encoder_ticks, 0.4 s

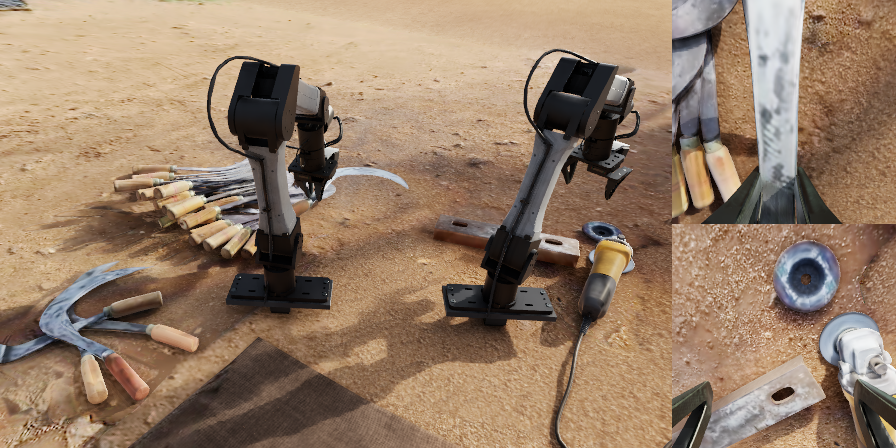R joints -39 111 93 -62 2 9, 314 -482 163, 12 -14 -98, -75 -67 0, 97. L joints -10 81 55 -55 -1 6, 260 176 140, 16 -2 -99, -27 -96 -3, 22. Camera -742 54 701, 84 6 -54, 7 -100 0
1599,3311,3108,1345,2066,2149,97,1932,2968,2673,1425,2040,2115,22

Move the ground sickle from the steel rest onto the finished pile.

1603,3285,3106,1358,2075,2152,98,2110,2926,2702,1381,2045,2176,0
